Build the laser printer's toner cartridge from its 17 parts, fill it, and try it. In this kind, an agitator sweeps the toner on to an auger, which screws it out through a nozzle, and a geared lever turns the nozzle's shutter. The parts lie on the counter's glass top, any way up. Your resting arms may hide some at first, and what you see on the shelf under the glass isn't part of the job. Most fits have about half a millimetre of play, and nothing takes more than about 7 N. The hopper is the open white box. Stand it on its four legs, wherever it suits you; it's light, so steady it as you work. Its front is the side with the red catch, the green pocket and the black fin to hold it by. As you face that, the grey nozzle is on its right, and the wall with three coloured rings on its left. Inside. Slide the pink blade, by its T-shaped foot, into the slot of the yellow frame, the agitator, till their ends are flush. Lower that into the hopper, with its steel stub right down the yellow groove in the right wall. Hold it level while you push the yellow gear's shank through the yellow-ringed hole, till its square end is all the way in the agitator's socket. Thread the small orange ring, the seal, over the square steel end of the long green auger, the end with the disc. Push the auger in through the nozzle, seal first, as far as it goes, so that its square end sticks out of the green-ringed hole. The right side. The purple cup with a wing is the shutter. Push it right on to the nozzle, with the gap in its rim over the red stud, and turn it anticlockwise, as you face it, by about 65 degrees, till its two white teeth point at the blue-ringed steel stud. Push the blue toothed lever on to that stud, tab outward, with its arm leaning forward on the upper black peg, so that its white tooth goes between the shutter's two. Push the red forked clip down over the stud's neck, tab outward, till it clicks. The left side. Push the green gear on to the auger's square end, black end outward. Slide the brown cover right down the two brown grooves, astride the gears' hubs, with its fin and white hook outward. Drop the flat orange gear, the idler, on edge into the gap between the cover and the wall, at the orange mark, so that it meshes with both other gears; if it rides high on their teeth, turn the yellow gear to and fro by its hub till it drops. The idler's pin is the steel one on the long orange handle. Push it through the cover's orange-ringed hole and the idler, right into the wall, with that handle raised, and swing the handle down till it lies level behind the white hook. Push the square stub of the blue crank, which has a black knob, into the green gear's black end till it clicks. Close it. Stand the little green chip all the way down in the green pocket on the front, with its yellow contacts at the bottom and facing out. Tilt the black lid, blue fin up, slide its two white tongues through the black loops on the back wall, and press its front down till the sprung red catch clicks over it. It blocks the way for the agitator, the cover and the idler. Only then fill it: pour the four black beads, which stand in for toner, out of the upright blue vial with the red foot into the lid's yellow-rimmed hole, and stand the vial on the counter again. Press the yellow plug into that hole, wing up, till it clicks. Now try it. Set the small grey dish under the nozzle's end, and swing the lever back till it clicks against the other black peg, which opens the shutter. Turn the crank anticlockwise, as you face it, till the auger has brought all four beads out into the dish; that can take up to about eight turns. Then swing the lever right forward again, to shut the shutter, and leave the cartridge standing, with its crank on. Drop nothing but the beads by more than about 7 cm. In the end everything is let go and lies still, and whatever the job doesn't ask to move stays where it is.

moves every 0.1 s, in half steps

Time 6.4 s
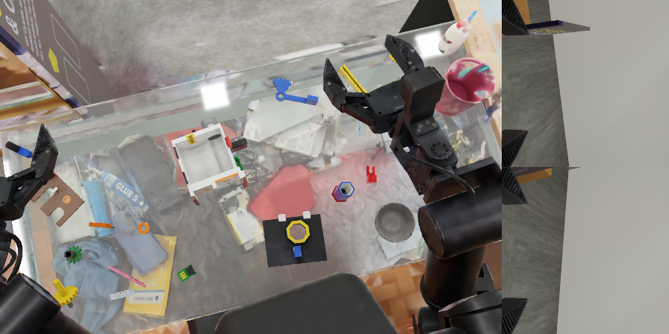C578 R540691348462530588592501539103e584715231 L406687313502525597600499498103e447716202

L513492498498512512460
L525484495496522524460
L530484493495526528460
L532484494495528528460
L530488493492528529460e427472466
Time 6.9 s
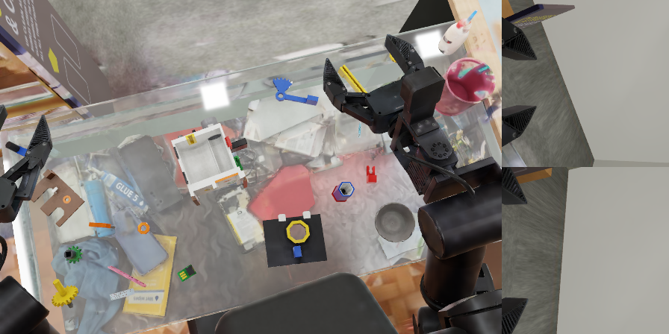C578 R540691348462530588592501539103e584715231 L413682312516530594596519478049e436713197

L527490495492528529463e429468468
L528496493492526529476
L530498493495526528489
L530502493495528528500
L528506493493528527500
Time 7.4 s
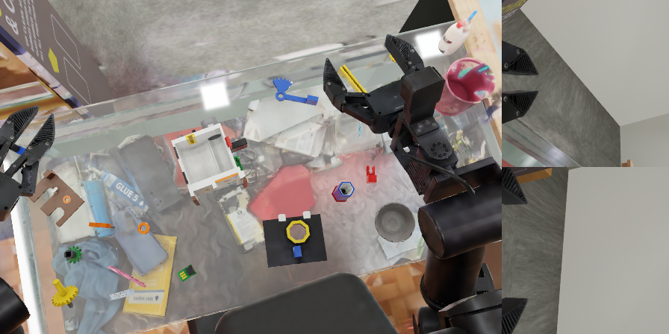C578 R540691348462530588592501539103e584715231 L421681310530540587579540454019e422705192

L528506493492526529500
L530504493494526529500
L530504493493528527500
L527506495493528527500
L525502497495526528500
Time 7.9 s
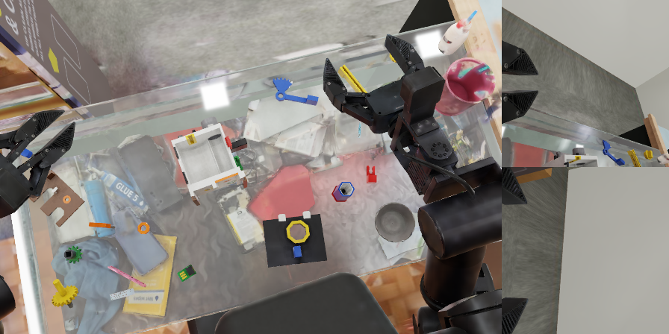C578 R540691348462530588592501539103e584715231 L429681308539553576553554435018e411697191

L527502495495526528500
L527500495494528529500
L527500495494528529500
L525500495495526528500
L527500495495526528500
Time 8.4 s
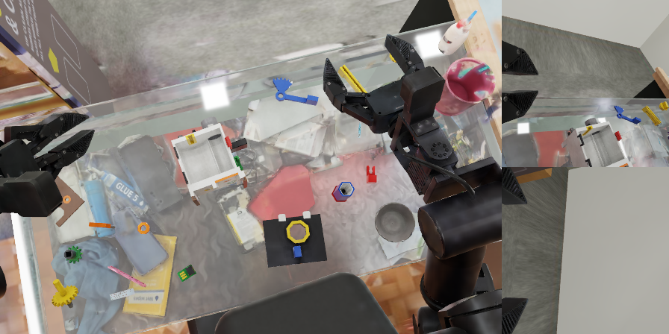C578 R540691348462530588592501539103e584715231 L437682307541566563521560423018e401686195

L527500495496528530500
L527498495496528530500
L525498495495526528500
L525496495495526528500
L525496497497528528500
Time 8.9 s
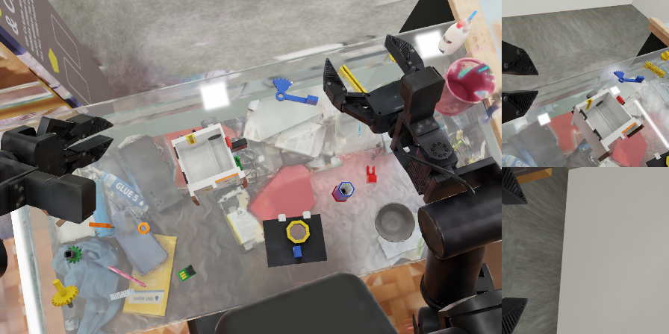C578 R540691348462530588592501539103e584715231 L444683305537579549486557419018e394674203

L525494499496528530500
L525494499497526528500
L529490499499526528500e492464551
L529492499499528528500e496464554
L525494499499528528500
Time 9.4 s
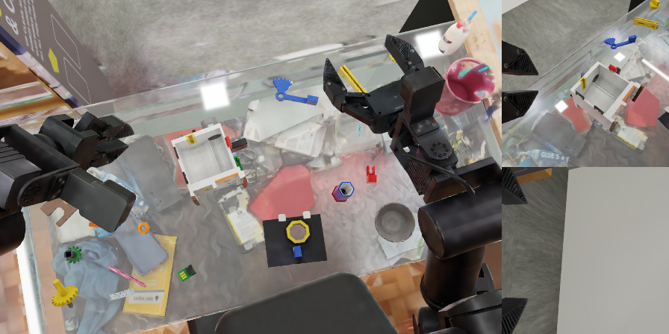C578 R540691348462530588592501539103e584715231 L451684303526589537452546425018e392667215

L528500501497526526500
L533506500497528526500e509476559
L535512498497528528500e506470552
L527514499496526530500
L531526498497528528500
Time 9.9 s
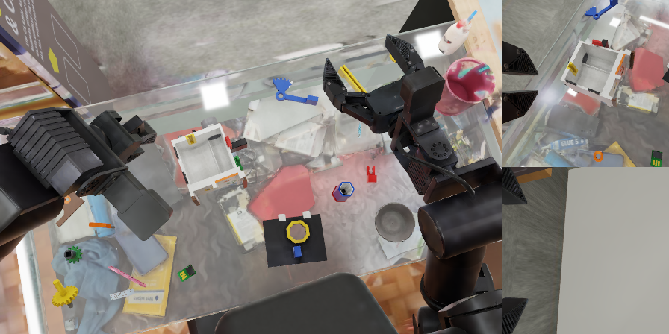C578 R540691348462530588592501539103e584715231 L458688302511595529426527438018e395663229

L533536498495528526500e516484544
L531550496496526524500e511482537
L520550500498522522500
L519546497497518518500
L517538497495514513500
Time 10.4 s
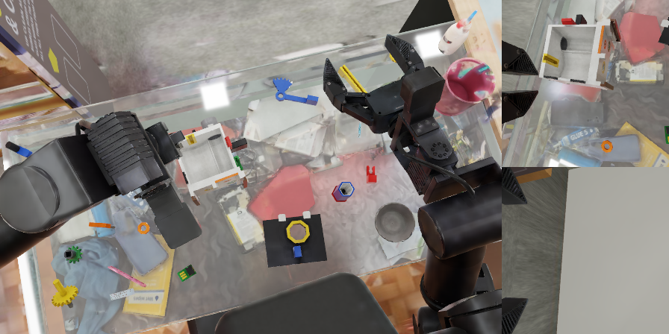C578 R540691348462530588592501539103e584715231 L464700301498597525412510454018e399662237

L515530497498512510500e501474515
L511524498499508508500e496464511
L500514500500506510500
L502512502501506506500
L504514499499504504500
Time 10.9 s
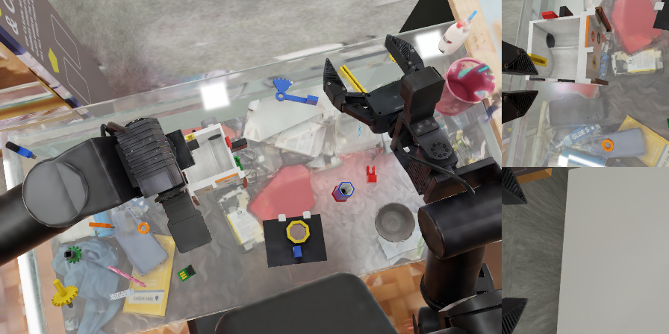C578 R540691348462530588592501539103e584715231 L466705301493597524408504460018e400659240

L504514499499504504500e498468510
L506516499497504506500e498460512
L497506504500504508500
L502504502
hold
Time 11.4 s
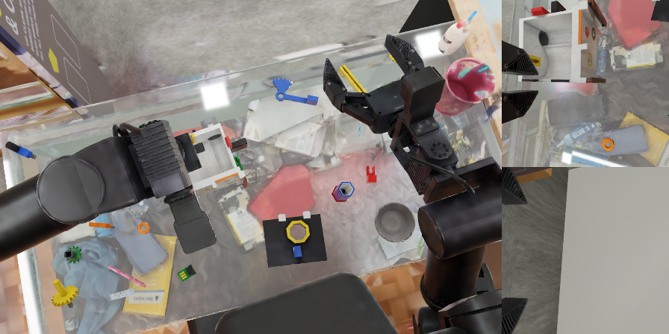C578 R540691348462530588592501539103e584715231 L467708300490597524407500463018e400654242

Le498482502
Le498482502
L497496504
L500498502
hold
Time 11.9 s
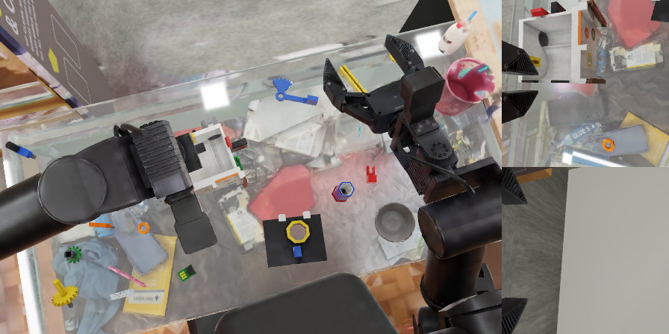C578 R540691348462530588592501539103e584715231 L467708300490597524407500463018e400652242

hold
L506514491
L512524482498502500500
L512520482
L503520496e498480502
L499522504e498476502
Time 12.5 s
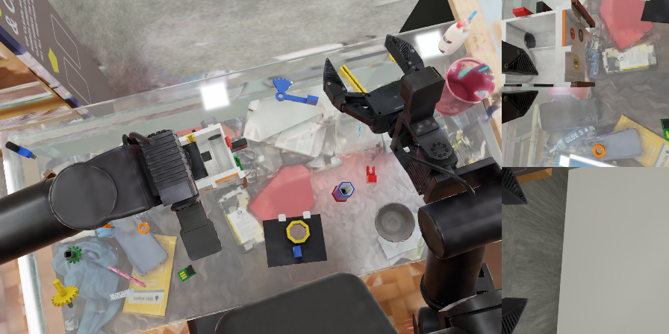C578 R540691348462530588592501539103e584715231 L470713298491597523407500464018e400652242

L491516506
L495508505
L497510504
L499512504e500486502
L500516502e500484502
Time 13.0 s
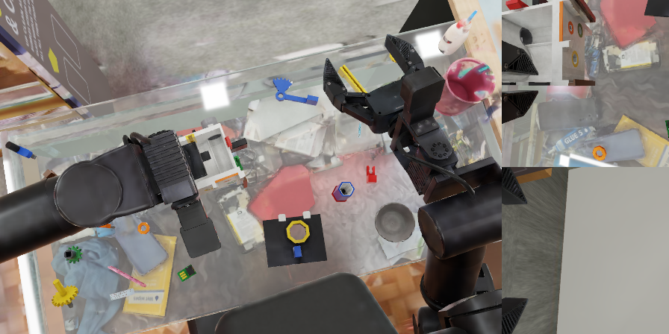C578 R540691348462530588592501539103e584715231 L469716299491597523407500464018e400650242

L495510505
L497510506
L499508504
L500504500
hold
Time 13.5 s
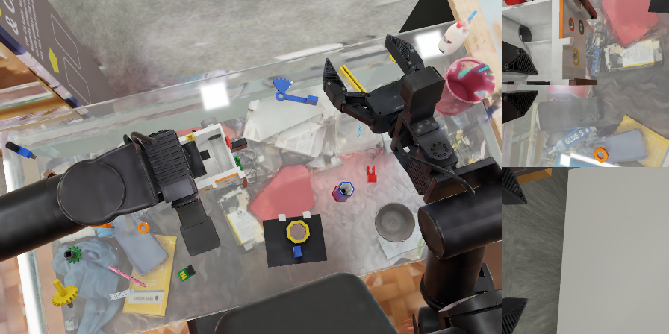C578 R540691348462530588592501539103e584715231 L468717300491597523407500464018e400649243

hold
L500502500500500500481
L500502500500500500481
L500500500500500500489
hold
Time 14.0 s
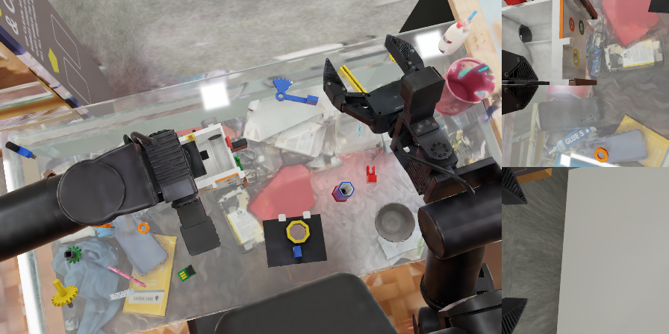C578 R540691348462530588592501539103e584715231 L468717300491597523407500464004e399649243

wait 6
L502472500
L504442503502502498496
L515440527518512493496
L522456543528520491496
L527474542528522491496
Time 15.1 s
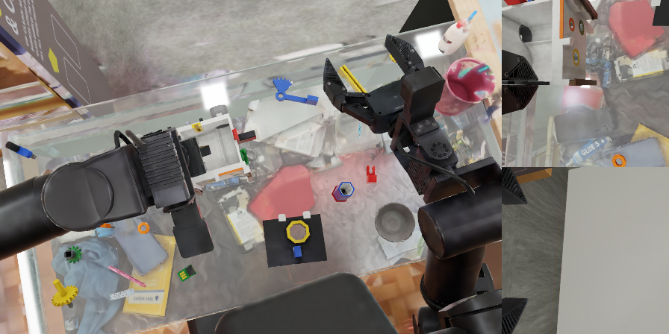C578 R540691348462530588592501539103e584715231 L472708304498594535404507474004e398646241

L527478542528522491496
L527482542528522491496
L527484540529522489496
L527484538529524489496
L525484537528522491496
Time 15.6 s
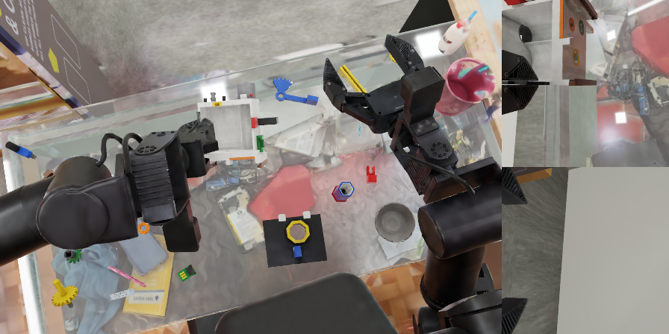C578 R540691348462530588592501539103e584715231 L480704315516581556402520500004e396647237

L526486535526522493496
L528488534526526493496
L527488532523528494496
L523492529521528498496
L523492527520530500496
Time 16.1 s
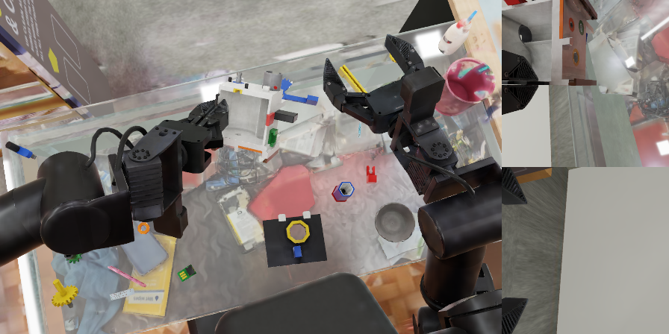C578 R540691348462530588592501539103e584715231 L488702322536567565407521530004e395649235

L524494523518530499496
L523494521518530501496
L523494519518530503496
L523494517515532505496
L523492517515534507496
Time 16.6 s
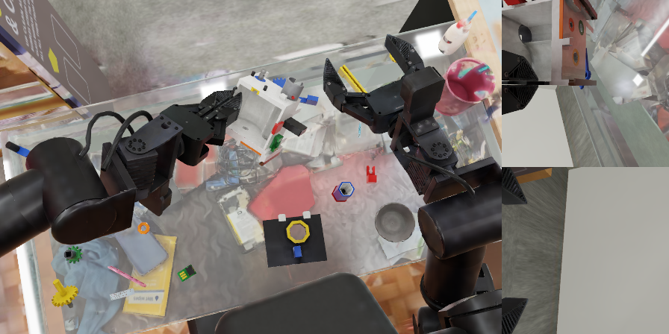C578 R540691348462530588592501539103e584715231 L494702326553559561420511559004e396648236

L519492516513532509496
L519494516510532510496
L515494517510534514496
L511494516507532516496
L505494515505530517496e520484532
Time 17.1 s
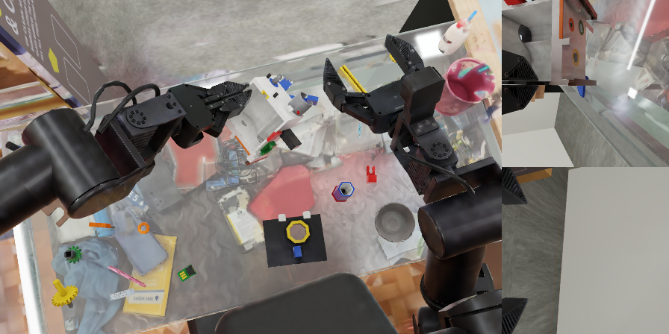C578 R540691348462530588592501539103e584715231 L497703328563563546441499581004e399645243

L504496513503530519496e524482535
L502496513500530520496
L500498512499528524496
L493502515497526526496
L491502515495524528496
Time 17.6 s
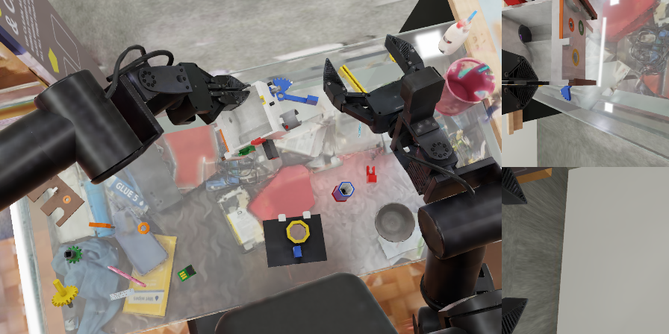C578 R540691348462530588592501539103e584715231 L495706329557577528466492594004e407638252

L483508517490518529496
L481508517488516530496
L478510518489512528496
L483506515491508525496
L483506513492506521496
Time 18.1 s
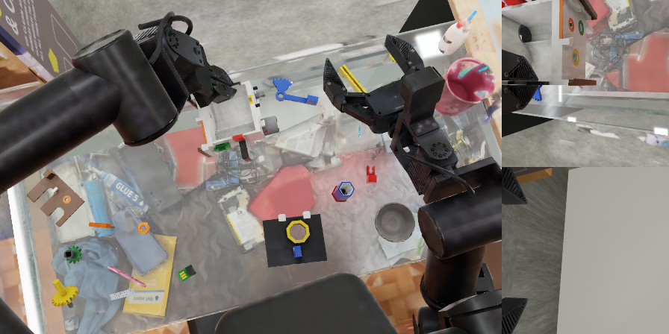C578 R540691348462530588592501539103e584715231 L489711332539591512478496597004e419630261

L494500509496504511496
L494500509496502509496
L491502506496502509496
L490502508496502509496
L491502506496502511496
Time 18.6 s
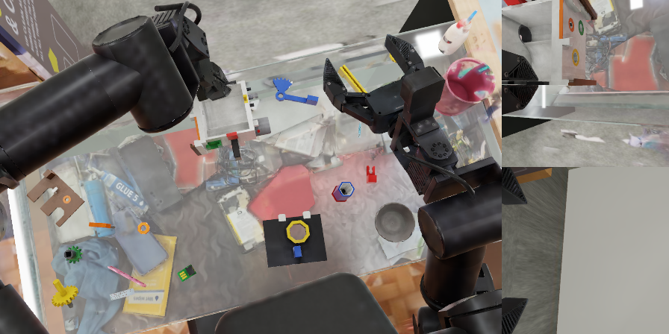C578 R540691348462530588592501539103e584715231 L487712333530595507480499598004e425627265

L491504506496502511496
L493502507496504509496
L495500505497502506496
L501496504
L502494502
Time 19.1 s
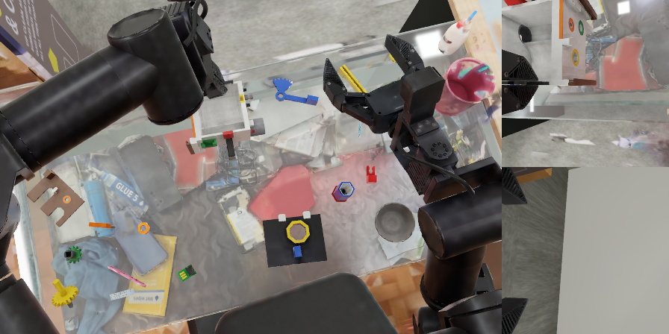C578 R540691348462530588592501539103e584715231 L485714334525597504481501598004e429626267

L502494502
L502496502
L500496502
L500496502
L502496502
L502496502
L502496502
L502496502
L502496502
L502496502
L502504502
L500510500
L500516500
L498516500
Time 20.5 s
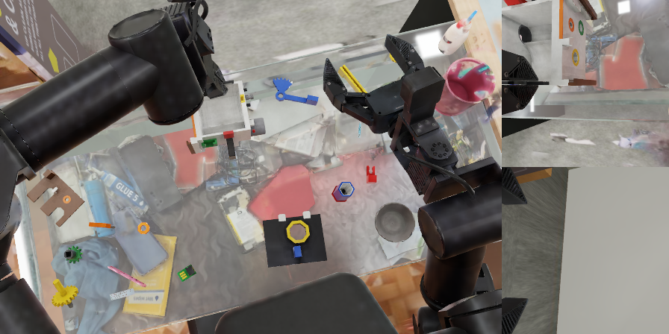C578 R540691348462530588592501539103e584715231 L485715334525597504482501598004e429627267

L498512500502500500496
L498512500
L498514498
L500510500
L500506500
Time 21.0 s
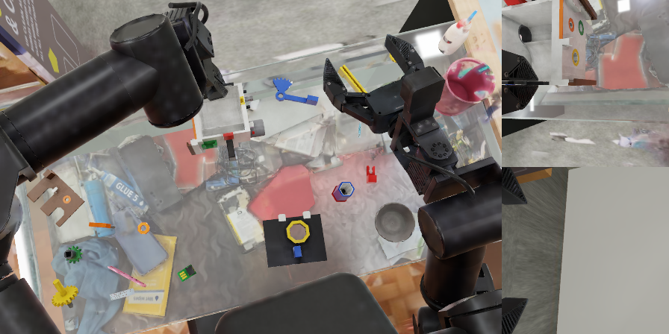C578 R540691348462530588592501539103e584715231 L485717334525597504482500598004e429628267

hold
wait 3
L498500500500500500514
L498500500500500500509
L498500500500500500506
hold
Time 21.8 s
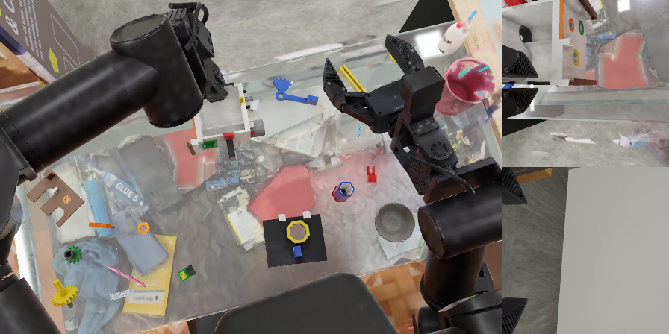C578 R540691348462530588592501539103e584715231 L485717334525597505482500598012e429628267

hold
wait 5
R508500500498498500460 L494472499
R516500499494498497460 L486442497
R524496501495498495460 L486426497499496496500
R522490502496496497460e531492528 L487426495498492491500
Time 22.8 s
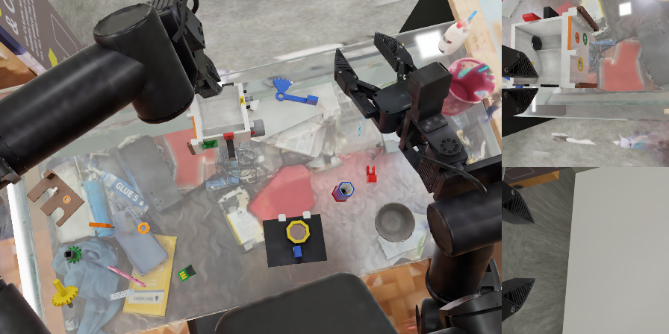C578 R542692347460534585591501542061e586715234 L483707333527596503480502598012e426624264

R526494503496498497461e534490525 L491446492494482480500
R535498507497500493472 L498464487491476474500
R526498503495498495485 L498476487489474471500
R524498503494498497495 L501480486489474471500
R524494503496498497500 L498480487489474471500
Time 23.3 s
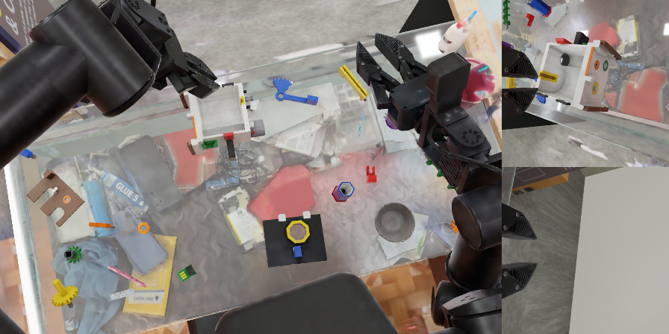C578 R548692347460539583590500544029e592713240 L483698329548588503463517591012e417625259

R524496503495498495500e532486524 L499480485487476471500
R524496503495498495500e546480525 L497480485487474471500
R535496507495500495500 L497480485489474471500
R532502504495500495500 L495482485489474473500
R531502506495500495500 L493482482487474473500
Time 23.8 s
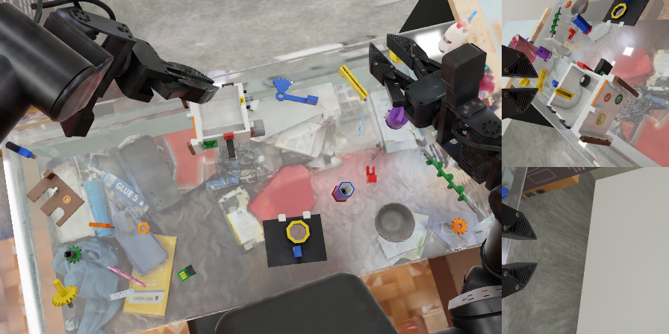C578 R552692346458545579588499547028e602708245 L483692325568573507450538578012e408631252

R522506500494498497500 L491484482487472473500
R526506503494498497500 L487486481486472475500
R516510499494496497500 L485486481484472477500
R518512499495498495500 L483488483484470477500
R515514497493498495500e544474496 L477490479484470479500
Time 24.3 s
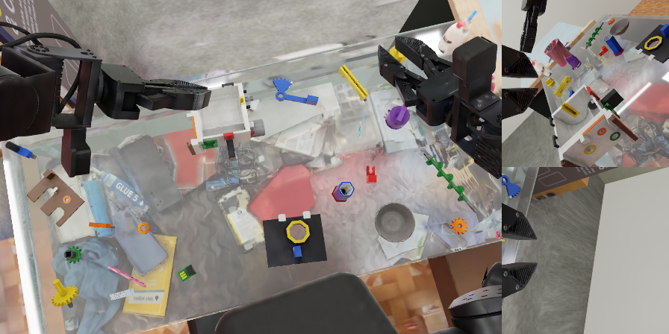C578 R556694346457550575587499550028e609704246 L481687320579558518443559557012e399637241

R515516497493498495500e548470493 L474492479483470481500
R520522500493498495500 L472492478483470483500
R513526494493498497500 L468494478483470484500
R509526496494498497500 L464500477480468486500
R505524495496498497500e543470478 L460502476478468488500
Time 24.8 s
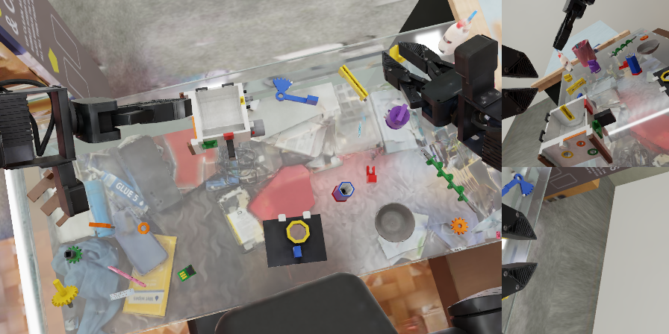C578 R559698346457554572586499552028e617699244 L474684315580550531441575530012e391641226

R501526492494498497500e547464478 L456504473478468490500
R504534491493498495500 L454502475477468492500
R501530494494498497500 L453504471477470492500
R499528494494498497500e529474487 L452504473477470494500
R499526494494498497500e533468488 L451502470477468494500
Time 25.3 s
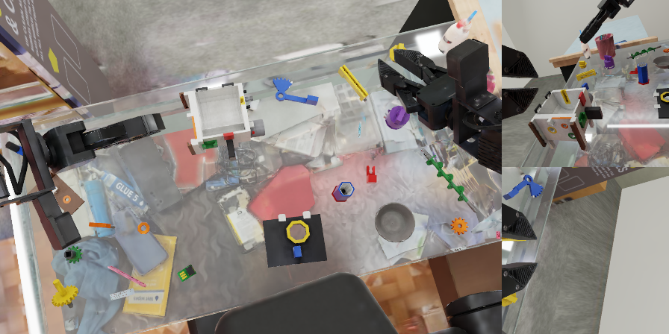C578 R558703344457558570585499553028e625692240 L463685308574552543444582496012e387642210

R501530492495498495500 L451500468477470494500
R499530494494498497500 L450502464474472495500
R497528493 L450502464472472497500
R497526493496498497500e516482493 L450502462472472497500
R496526491494496497500e517480495 L451500458472474497500
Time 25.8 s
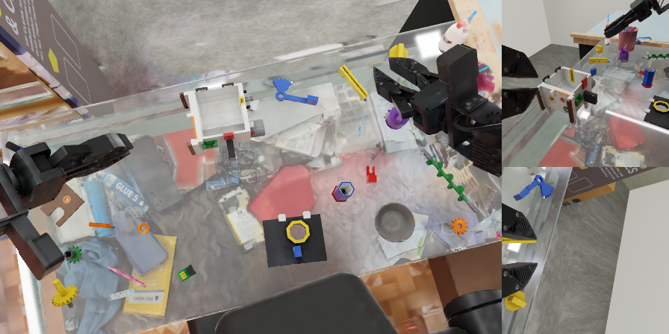C578 R558709343457561567584499555028e628689239 L450685299564561546452579462012e387643193

R501528494494496497500 L450500454470476498500
R499526496 L448500451469476500500
R499526494496498497500 L449498450469478502500
R498526491494498497500 L451498446469482502500
R499516496 L471498468484490501500
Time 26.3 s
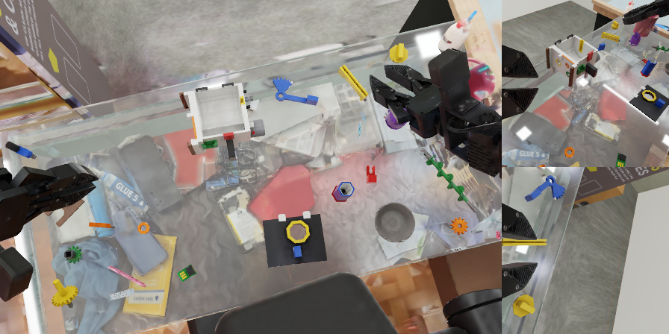C578 R557715342457564564583499556028e630688238 L438686286556574538461564434012e388643181

R501516496 L471504468482490501500
R500520498496498497500 L463510450469488502500e506486481
R497518493e506492503 L473506468480492500500e505486487
R498514498 L480524466476494499500
R498518498498498500500 L473538450466494498500
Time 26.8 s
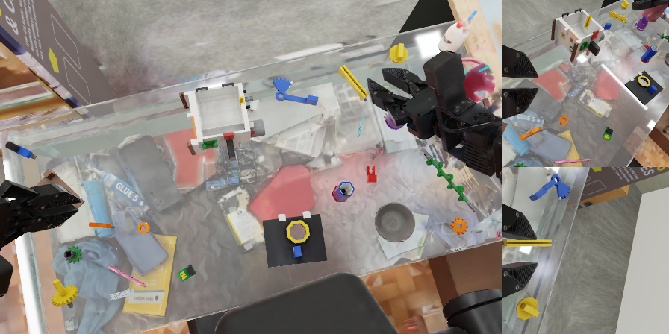C578 R557719341457565562582499557028e630687238 L431689276553581525466547419012e389642178

R499518494 L480524468478496498500
R501516496496500497500 L487534473480500498500
R499518496 L491550464472502495500
R498514498498498500500 L494548468474502495500
R498514498496498499500 L499552473477506494500
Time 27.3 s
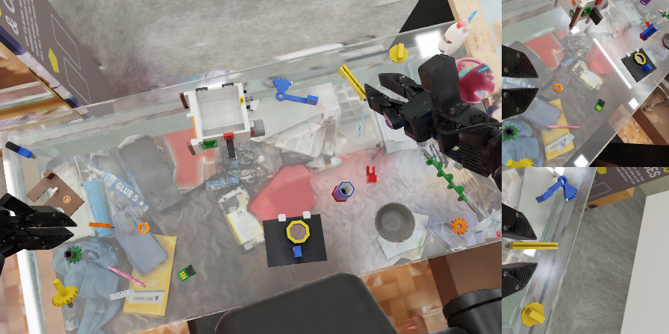C578 R557722340457567560581500558028e631687238 L428699268555583507467530411012e389642181

R501518496 L503562472475508491500
R498514498 L506568471475508491500
R499516496498498498500 L506566471475510491500
R499518494 L506568471475510491500
R499516496496498499500 L507564475477508494500
